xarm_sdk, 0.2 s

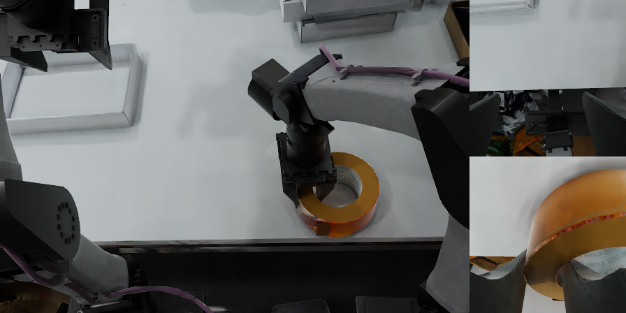R 196 -40 37, 0 -3 -100, 8 -100 3, 33. L 270 275 305, 45 1 -89, 1 -100 0, 87. Camera -128 6 721, 51 10 -86, 5 -100 -9
right.set_servo_cartesian([196.1, -40.5, 36.7, 178.5, 0.2, 4.6])
right.set_gripper_position(319)
left.set_servo_cartesian([270.4, 274.7, 304.7, 179.9, -26.5, 0.8])
left.set_gripper_position(850)

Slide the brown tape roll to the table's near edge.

right.set_servo_cartesian([189.2, -37.6, 34.0, 179.0, 0.8, 4.1])
right.set_gripper_position(607)
left.set_servo_cartesian([270.5, 274.7, 304.8, 179.9, -26.6, 0.8])
